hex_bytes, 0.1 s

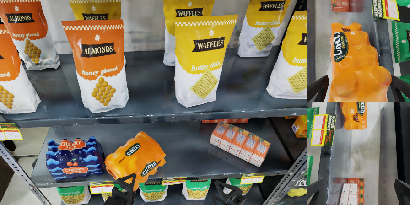R 209 783 370, -60 5 80, -3 -100 4, 100. L -95 807 411, 45 25 86, -9 97 -24, 86. Camera 869, -1 68 73, 100 2 0

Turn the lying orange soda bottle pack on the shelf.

8008008008008008000007EA8017EE7FF82C80867A
